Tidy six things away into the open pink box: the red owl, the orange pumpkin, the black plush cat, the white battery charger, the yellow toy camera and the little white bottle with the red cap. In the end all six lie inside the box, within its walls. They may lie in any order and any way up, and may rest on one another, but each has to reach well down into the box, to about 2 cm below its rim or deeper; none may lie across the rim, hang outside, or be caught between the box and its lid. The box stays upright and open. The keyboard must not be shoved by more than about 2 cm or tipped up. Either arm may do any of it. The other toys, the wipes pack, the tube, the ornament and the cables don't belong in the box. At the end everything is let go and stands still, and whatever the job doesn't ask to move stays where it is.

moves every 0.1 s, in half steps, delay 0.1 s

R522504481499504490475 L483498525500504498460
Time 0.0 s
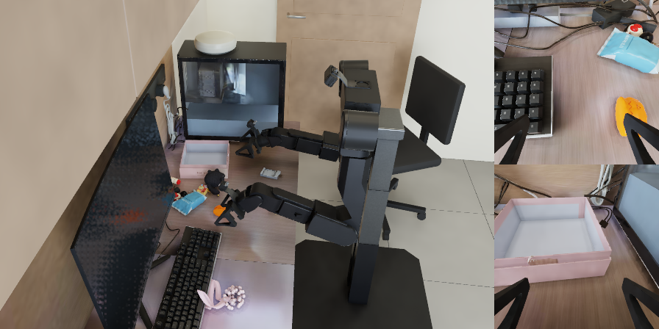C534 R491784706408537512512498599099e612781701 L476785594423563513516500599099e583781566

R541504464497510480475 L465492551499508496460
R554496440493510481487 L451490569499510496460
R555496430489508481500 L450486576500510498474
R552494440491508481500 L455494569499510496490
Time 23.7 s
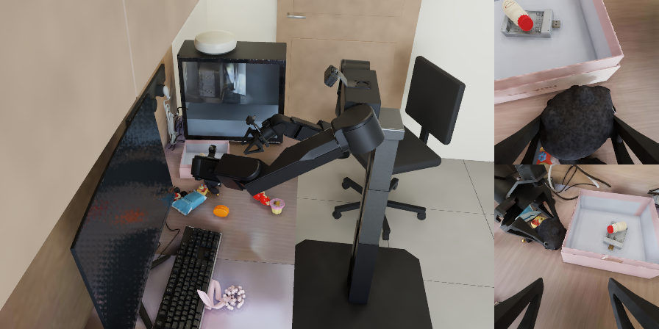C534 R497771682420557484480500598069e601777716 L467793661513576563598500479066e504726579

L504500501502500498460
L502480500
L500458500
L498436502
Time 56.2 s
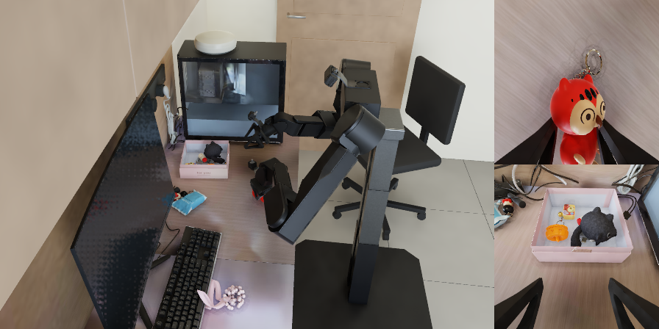C534 R499771693418557499500500600070e597767735 L513795635484595525581499558039e526746546

L487444524511504509490
L509482509506504501490
L513490504
L509486507
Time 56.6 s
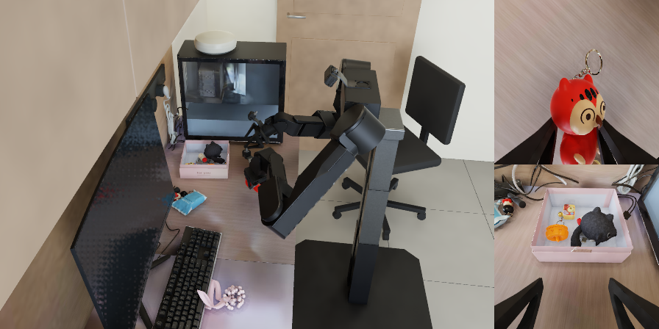C534 R499771693418557499500500600070e597767735 L508786638480594528581500558039e522742548

L509486505
L506488503
L503492504
L500496502
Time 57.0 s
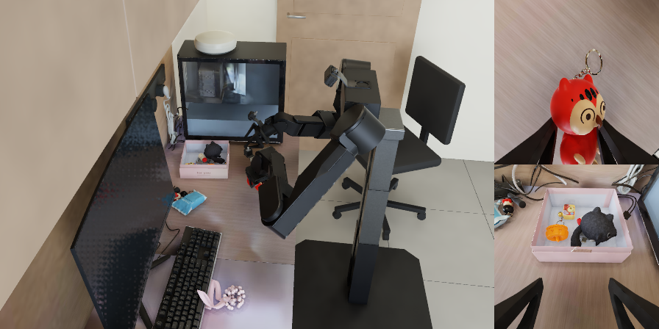C534 R499771693418557499500500600070e597767735 L509785639480594529582500557039e522742548

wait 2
L480494519500504502490
L457490538503506504490
L432486550503504510490
L422486549501502510490e460468544
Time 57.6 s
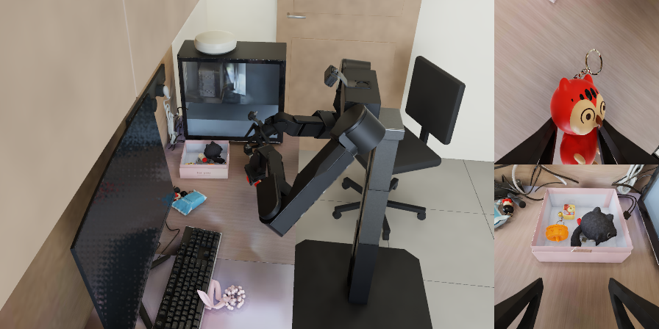C534 R499771693418557499500500600070e597767735 L507784643481593532585499553039e519741551

L427490544501502506490e461466542
L425490541499504510490
L431496542499504506490
L433494544499502506490
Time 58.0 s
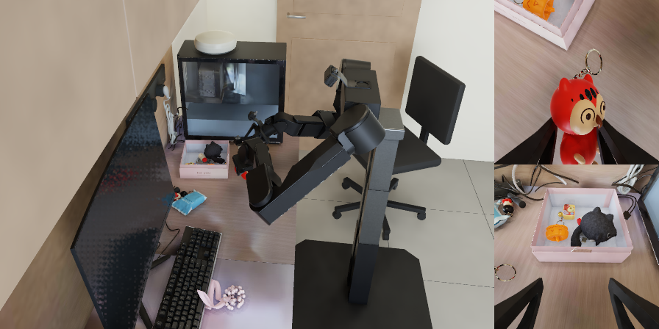C534 R499771693418557499500500600070e597767735 L495781653479591536588502548039e513736559

L427490544501502508490
L427490544503504506490
L425490541501500506490
L421490541501498506490
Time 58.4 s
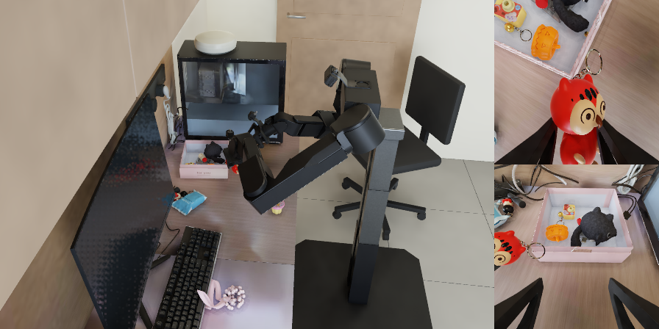C534 R499771693418557499500500600070e597767735 L485779663478589539590504542039e509732568

L425490545503502506490
L425492543503502506490
L423496539501500506490
L423496541501500506490
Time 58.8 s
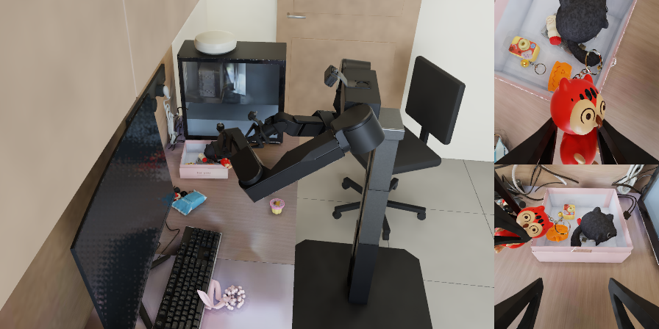C534 R499771693418557499500500600070e597767735 L474777673477587543592506537039e505728577

L425498541503500506490
L425502539503500506490e495484563
L424510537501500504490
L424510537501498504490
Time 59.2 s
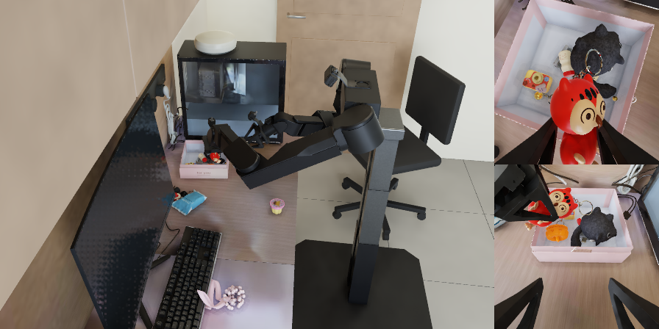C534 R499771693418557499500500600070e597767735 L463777683476584548594508532039e503724589

L429522528499496504490
L434540519499496506490
L456560500494496503490
L472564484492494499490
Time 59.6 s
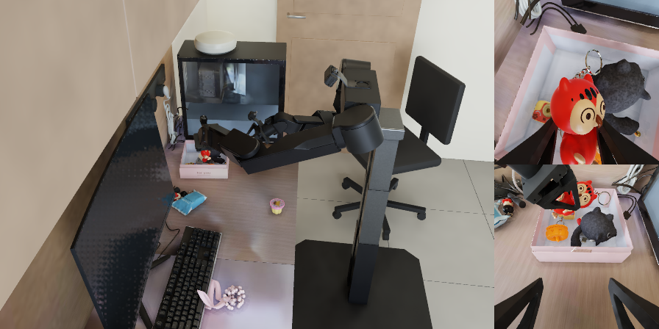C534 R499771693418557499500500600070e597767735 L454781692475582552595509530039e504721602

L481550482494494501490
L486544484494494501490
L495530493
L499522494
